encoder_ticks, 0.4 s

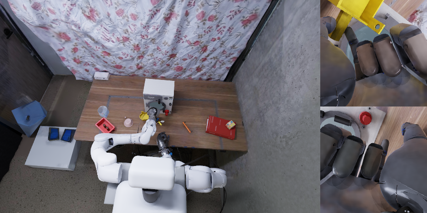R joints -47 -46 -80 -114 -151 -16 52, 411 -65 40, 83 -53 -17, -55 -80 -22, 31, tips -63 -141 232, -63 -183 231, -25 -141 141, -5 -144 132, 11 -151 128. L joints 13 38 86 -120 88 59 -60, 529 45 127, 19 25 -95, 96 15 23, 15, tips -67 151 213, -68 179 218, -35 149 126, -21 153 116, -2 162 108. Camera -126 -21 1383, 52 2 -86, 7 -100 2
1514,1523,1139,747,330,1866,2645,31,-63,-141,232,-63,-183,231,-25,-141,141,-5,-144,132,11,-151,128,2192,2477,3023,685,3048,2721,1370,15,-67,151,213,-68,179,218,-35,149,126,-21,153,116,-2,162,108

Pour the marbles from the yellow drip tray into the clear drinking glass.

1514,1523,1139,747,330,1866,2645,30,-63,-141,232,-63,-182,231,-25,-141,141,-5,-144,132,11,-151,128,2193,2281,3065,869,3093,2652,1347,0,-67,151,213,-68,179,218,-35,149,125,-21,153,116,-2,162,108
